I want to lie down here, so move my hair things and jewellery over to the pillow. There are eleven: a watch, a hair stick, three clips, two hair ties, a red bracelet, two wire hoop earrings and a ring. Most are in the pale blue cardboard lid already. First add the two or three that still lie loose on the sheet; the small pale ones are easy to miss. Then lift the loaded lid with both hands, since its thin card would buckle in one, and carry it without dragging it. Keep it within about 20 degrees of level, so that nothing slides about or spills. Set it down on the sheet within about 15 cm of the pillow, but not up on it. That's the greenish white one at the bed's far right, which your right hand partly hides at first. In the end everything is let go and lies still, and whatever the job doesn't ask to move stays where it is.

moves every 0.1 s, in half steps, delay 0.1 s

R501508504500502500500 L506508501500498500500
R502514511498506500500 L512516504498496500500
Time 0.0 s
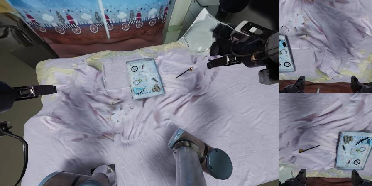C566 R576586321488588545402498478087 L414580287493586550401502483088

R508536526496514501494 L529538509496490501493
R512554540493522503494 L543558513494486501493
R520584564489534504488 L568590517491478503484
R524608581485544506488 L586616522489472504484
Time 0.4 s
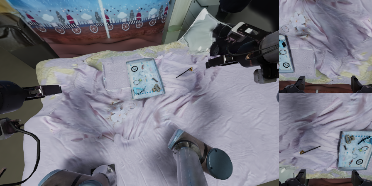C566 R577589323490589545401497483086 L417584288491587548402501480085

R529630598483554505484 L603638526487466506481
R531648610481562505486 L615654528487462506482
R534658617481566507482 L623664532485460508480
R533664621479568507484 L628670533485458508481
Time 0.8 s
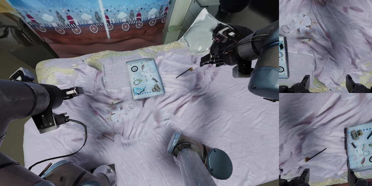C566 R581603334496592540400494504073 L428599291484589542406498467068

R535666623479570507481 L628672533485458508479
R535668623479570507484 L631674531485458508481
R535668623479570507481 L631674531485458508479
R535668625479570505484 L631674531485456506481
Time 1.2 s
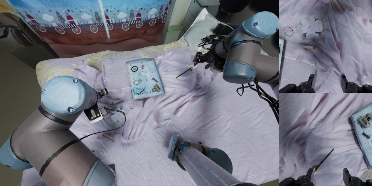C566 R585623349504595531406493533057 L444620296475591532413493451049

R535668625479570505481 L631674531485456506479
R535668625479570505485 L631674531485456506481
R533664621481566505477 L627672530485458506474
R532658616481564507480 L625666530485460506475
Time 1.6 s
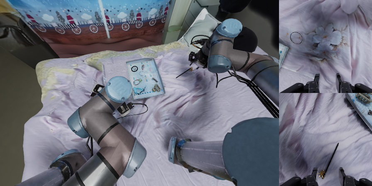C566 R589643364509597520420495560041 L459641300468592521423487437030

R528640602483556505485 L613646528487464506483
R526624589485550506488 L599630524489468504485
R520594568489538504495 L576600518491476505500
R514572551491528503500 L558576515493482503500
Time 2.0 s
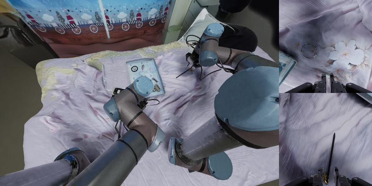C566 R593660377510599511437498578023 L473659303463592510434482427010

R507546532494518501500 L537548510496488501500
R503528519496510501500 L523528506498492502500
R502514511498506500500 L514514504
R501508506 L508506503
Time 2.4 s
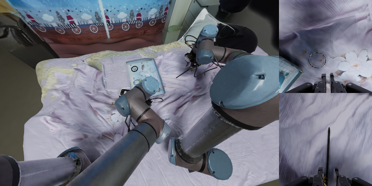C566 R594667381510599507445500583024 L478666304462592506439479424010

R500504502 L504504503
hold
hold
hold
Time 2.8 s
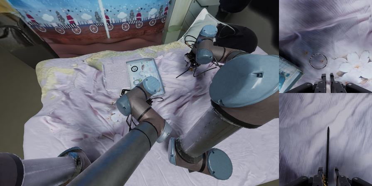C566 R595668382510599507445500584024 L479666305461592505440479423010

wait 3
R500506500 L500506498
R500512500 L499514496500498500500
R502532500 L497536491500494500500
R500550498 L494558485500490502500
R502570498498502502500 L494564485500490502500
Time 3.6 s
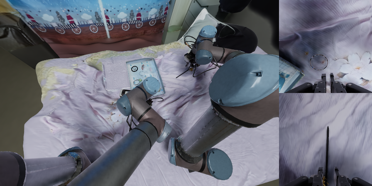C566 R595669382511599507446500584024 L479668304461592505440479422010

R503584496 L494566485500492502500
R504582499 L494552489
R504574499 L495538491
R506558499 L495526493
